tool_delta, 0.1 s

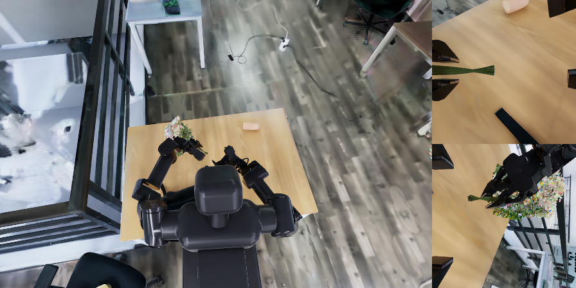R -10 1287 631, -67 43 60, 67 0 74, 107. L -125 1319 690, 40 85 33, -54 51 -67, 22. Camera 1469, -1 88 48, 100 1 0

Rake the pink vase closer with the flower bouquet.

R501498507501501500500 L504491502500501501478
